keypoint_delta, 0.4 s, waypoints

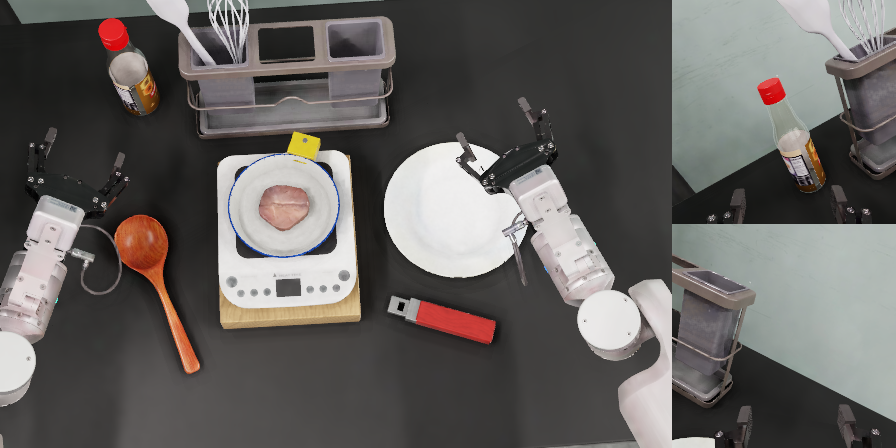R 179 911 440, -39 10 92, 85 -34 40, 70. L -281 917 411, 20 12 97, 91 34 -23, 70. Camera 1028, 0 94 34, 100 0 0

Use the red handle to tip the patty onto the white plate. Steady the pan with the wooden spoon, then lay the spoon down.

R500492478508516488449538480 L528502475446493515508525489
